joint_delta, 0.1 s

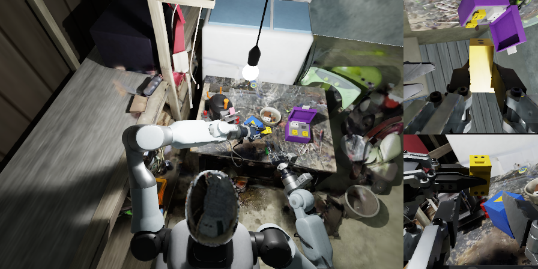R joints -99 44 64 133 82 -12 -1, 464 -293 204, 95 32 -1, 28 -85 -44, 41. L joints 113 84 -80 -92 70 6 -6, 521 -274 209, 29 -85 -44, 95 20 24, 20. Camera -97 19 1188, 52 2 -85, 3 -100 -1

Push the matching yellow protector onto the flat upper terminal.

R500500500500500500500501 L551461434499323424519487
